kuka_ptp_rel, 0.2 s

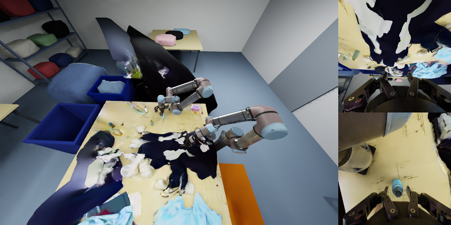R joints 41 -132 153 -110 -90 20, 220 -438 84, 0 0 -100, 94 35 0, 59. L joints 27 -86 130 -190 -69 -12, 463 -25 273, 67 -54 -51, 63 78 1, 66. Camera 751 66 1152, -46 -34 -82, -59 80 0

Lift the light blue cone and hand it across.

R: PTP_REL {A1 0.01, A2 0.36, A3 0.28, A4 -0.65, A5 0.00, A6 0.01}
R: GRIP(59.6)
L: GRIP(66.3)
